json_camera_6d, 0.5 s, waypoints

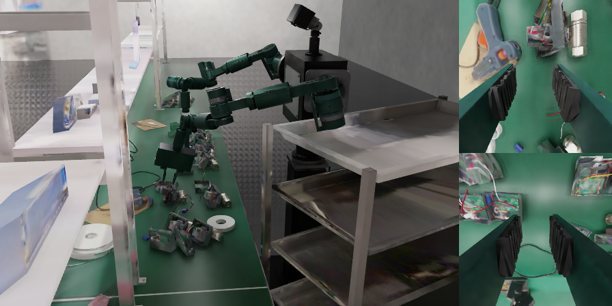R -206 -42 2182, 0 93 38, 14 37 -92, 26. L -255 111 1896, -27 78 56, 96 21 19, 36. Camera 891, 0 -94 -34
{"right": {"position": [-0.206, -0.042, 2.182], "rotation": [0.990, -0.051, 0.130, 0.140, 0.375, -0.917], "gripper": 0.026}, "left": {"position": [-0.255, 0.111, 1.896], "rotation": [-0.030, -0.590, 0.807, 0.961, 0.205, 0.185], "gripper": 0.036}}

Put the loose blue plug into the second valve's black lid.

{"right": {"position": [-0.206, -0.042, 2.182], "rotation": [0.990, -0.051, 0.131, 0.140, 0.375, -0.917], "gripper": 0.025}, "left": {"position": [-0.203, 0.123, 1.892], "rotation": [0.250, -0.460, 0.852, 0.961, 0.223, -0.161], "gripper": 0.036}}
